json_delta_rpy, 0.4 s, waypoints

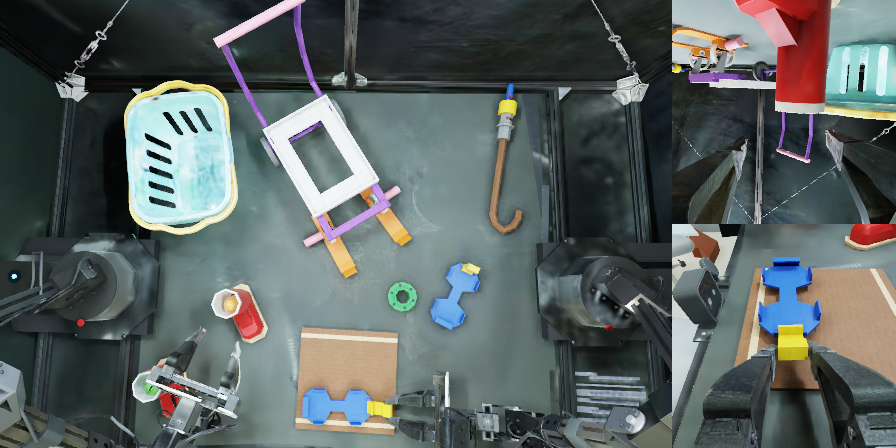R -223 -86 36, 1 96 -27, 100 -1 1, 22. L -92 215 134, 86 -29 -42, 28 95 -9, 57. Camera 3 7 866, 15 2 -99, 1 -100 -1

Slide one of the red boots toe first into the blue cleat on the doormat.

{"right": {"position": {"x": 0.1, "y": 0.2, "z": 0.1}, "grip": 0.00}, "left": {"position": {"x": 0.3, "y": 13.5, "z": -11.6}, "rotation": {"roll": 4.9, "pitch": -1.0, "yaw": -0.9}, "grip": 0.97}}
